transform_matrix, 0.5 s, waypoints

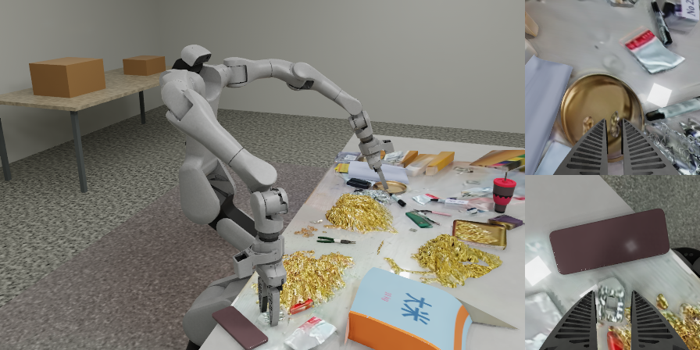R 192 -541 17, 1 1 -100, -68 73 0, 60. L 390 536 31, 37 19 -91, 27 -96 -9, 24. Base. Camera 556 -1638 849, -31 89 -34, 94 33 0
right matrix: -0.733 -0.680 0.007 0.192 -0.680 0.733 0.009 -0.541 -0.011 0.001 -1.000 0.017; gripper: 0.060
left matrix: 0.888 0.272 0.370 0.390 0.213 -0.958 0.191 0.536 0.407 -0.091 -0.909 0.031; gripper: 0.024
base: 0.000 0.000 0.000

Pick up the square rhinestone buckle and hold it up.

right matrix: -0.736 -0.677 0.006 0.190 -0.677 0.736 -0.001 -0.546 -0.004 -0.005 -1.000 0.018; gripper: 0.042
left matrix: 0.888 0.272 0.371 0.390 0.214 -0.958 0.190 0.536 0.407 -0.089 -0.909 0.031
